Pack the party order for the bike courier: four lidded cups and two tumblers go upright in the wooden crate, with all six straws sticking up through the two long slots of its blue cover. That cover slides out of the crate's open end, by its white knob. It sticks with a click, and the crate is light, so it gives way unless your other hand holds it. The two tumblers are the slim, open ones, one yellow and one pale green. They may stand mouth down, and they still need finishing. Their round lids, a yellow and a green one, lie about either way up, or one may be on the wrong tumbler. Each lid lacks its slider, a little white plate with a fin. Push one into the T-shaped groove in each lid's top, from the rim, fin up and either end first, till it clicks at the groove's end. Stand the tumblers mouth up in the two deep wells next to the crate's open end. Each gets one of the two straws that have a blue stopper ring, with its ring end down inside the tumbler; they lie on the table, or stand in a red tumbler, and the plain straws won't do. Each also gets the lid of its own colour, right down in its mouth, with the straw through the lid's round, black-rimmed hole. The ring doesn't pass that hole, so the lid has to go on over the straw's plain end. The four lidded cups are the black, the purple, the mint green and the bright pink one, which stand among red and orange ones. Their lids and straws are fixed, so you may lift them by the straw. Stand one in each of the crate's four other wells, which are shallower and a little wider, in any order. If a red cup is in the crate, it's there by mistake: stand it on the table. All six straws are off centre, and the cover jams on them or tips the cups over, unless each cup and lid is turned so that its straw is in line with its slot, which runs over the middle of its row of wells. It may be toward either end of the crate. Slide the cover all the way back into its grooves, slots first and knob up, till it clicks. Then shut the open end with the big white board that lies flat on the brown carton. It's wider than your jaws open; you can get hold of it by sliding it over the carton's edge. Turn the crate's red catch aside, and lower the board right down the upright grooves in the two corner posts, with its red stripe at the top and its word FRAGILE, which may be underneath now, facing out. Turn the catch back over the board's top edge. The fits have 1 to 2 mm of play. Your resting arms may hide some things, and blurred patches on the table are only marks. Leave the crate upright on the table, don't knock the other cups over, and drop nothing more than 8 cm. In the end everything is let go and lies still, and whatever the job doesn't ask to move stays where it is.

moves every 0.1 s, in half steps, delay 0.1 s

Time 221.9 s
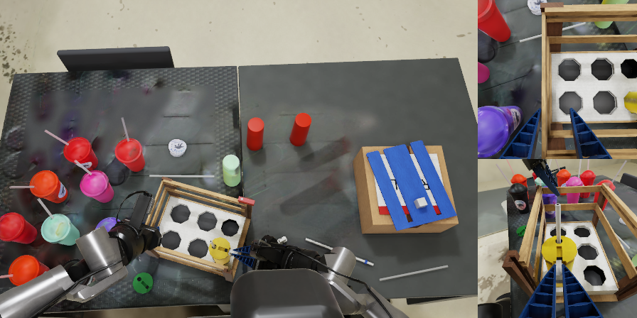C568 R493786296415547525528500596007e600754234 L435785314514587547596500472036e383695240

hold
R496502502
R491502504499500503493
R489502505
R489502505499500503493
R485502505
R483502506
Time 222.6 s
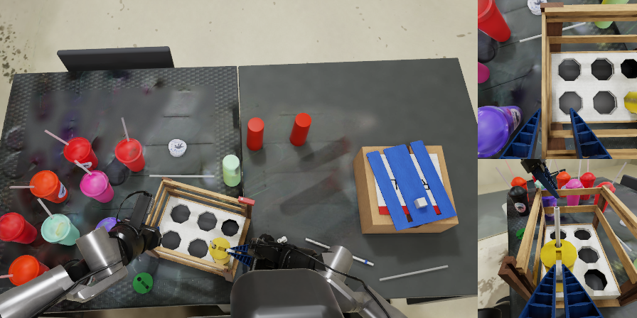C568 R490786297415546525529501596008e598756235 L435785314514587547596500472036e383695240

R480502505
R480502505
R482504504
R485504505
R490504502
